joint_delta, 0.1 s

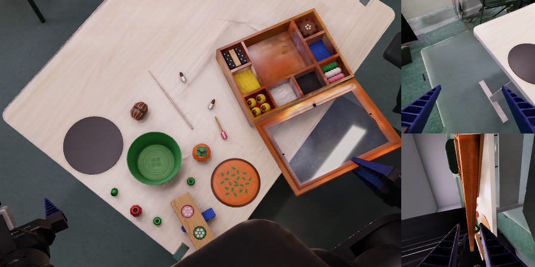R joints 36 -24 -28 -71 -140 78 -118, 144 -404 91, 92 31 -22, -24 4 -97, 35. L joints 4 9 0 -119 13 54 97, 431 231 86, 79 -10 -60, -15 -99 -3, 103. Camera 136 -16 1105, 23 -14 -96, -54 -84 0

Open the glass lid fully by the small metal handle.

R502479519488522467538499
